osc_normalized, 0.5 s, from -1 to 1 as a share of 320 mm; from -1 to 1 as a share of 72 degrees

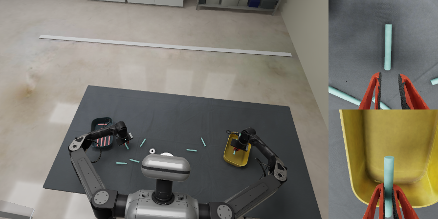R 453 -460 115, -1 -1 -100, -32 -95 1, 9. L 442 295 66, 1 0 -100, 61 -79 1, 19. Camera -107 -3 1363, 56 4 -83, 9 -100 2

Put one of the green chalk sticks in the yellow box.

[0.022, -0.020, -0.014, 0.006, 0.004, -0.004, 1.00, 0.000, 0.000, 0.000, 0.000, 0.000, 0.000, 0.61]
